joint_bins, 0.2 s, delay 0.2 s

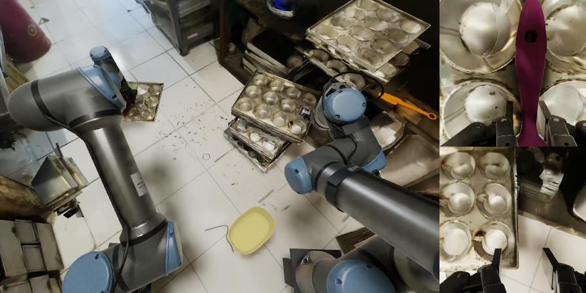R joints -64 -85 -137 -29 66 49, 491 -325 384, 44 -23 -87, -47 -88 0, 43. L joints -65 -151 -66 -54 90 207, 770 517 133, 0 0 -100, 4 100 0, 27. Camera 76 1 1007, 44 2 -90, 3 -100 -1

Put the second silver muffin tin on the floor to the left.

128 128 128 128 128 128 128 132 119 138 127 128 132 2
